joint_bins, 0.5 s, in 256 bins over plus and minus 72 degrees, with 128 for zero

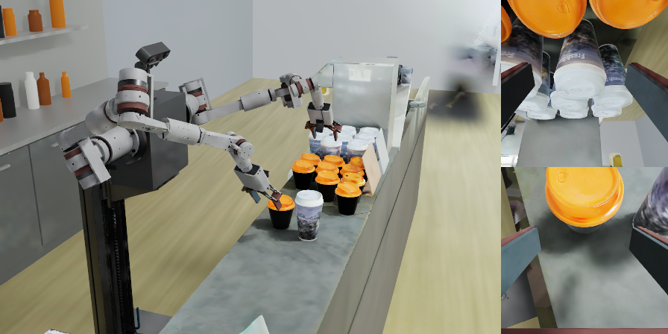R joints 29 65 -33 -99 125 34 -16, 469 -87 100, 19 55 -82, 94 -33 0, 77. L joints -18 63 2 -90 -85 127 36, 528 440 173, 3 59 -81, -100 4 -1, 76. Camera 983 -1679 837, -32 88 -34, 94 34 0

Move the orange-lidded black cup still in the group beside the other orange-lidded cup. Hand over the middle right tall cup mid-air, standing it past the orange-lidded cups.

134 153 130 142 129 122 152 255 128 128 128 128 128 128 128 255
